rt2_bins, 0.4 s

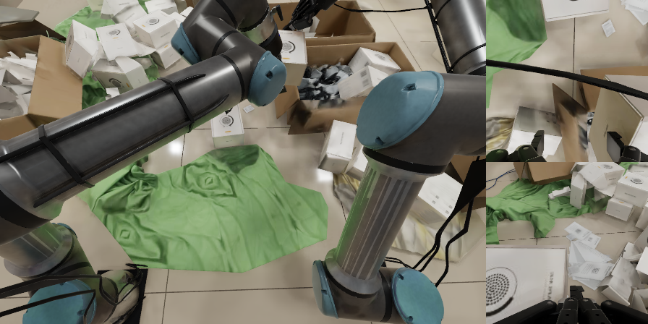R 762 -169 345, 2 64 -77, 100 -7 -3, 0. L 550 -130 330, 15 -46 -87, 98 -1 18, 73. Camera 69 1 751, 46 -2 -89, -3 -100 1

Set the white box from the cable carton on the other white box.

0 123 143 117 128 128 132 255 122 140 117 129 128 132 41
